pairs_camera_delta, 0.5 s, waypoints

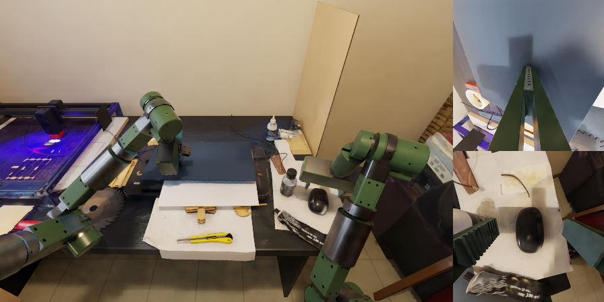R 284 109 631, 16 43 89, 94 21 -27, 86. L -159 41 711, 0 51 86, 1 86 -51, 0. Base. Head 0 40. Camera 559, 0 -77 -64

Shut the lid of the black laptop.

R: position x=+0 y=+0 z=+0 rotation rx=+0.0 ry=+0.0 rz=+0.1 | L: position x=-1 y=+11 z=+8 rotation rx=-1.6 ry=+0.2 rz=+0.0 | base forward=+0 left=+0 turn_left=+0.0
